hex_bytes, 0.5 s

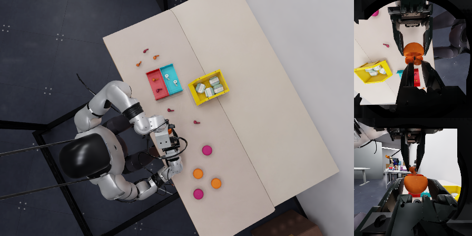R -44 924 19, -25 -26 93, 97 -5 25, 49. L -57 893 36, 6 100 -5, -98 5 -21, 16. Camera 1077, 0 100 8, 100 0 0

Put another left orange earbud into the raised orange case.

800800800800800800ED381380986C8148AA802E23
